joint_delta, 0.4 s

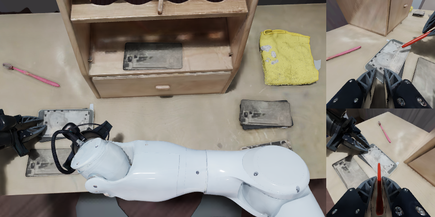R joints -30 -87 -1 -87 99 37 -51, 393 207 73, 40 42 -81, 73 -68 1, 11. L joints 78 -38 -73 -64 -19 1 -62, 448 349 19, 42 -61 -67, -83 -56 -1, 19. Camera 234 8 835, 30 -3 -96, -4 -100 2

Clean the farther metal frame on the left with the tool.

R496518498479524512459489 L501500501500501501501499
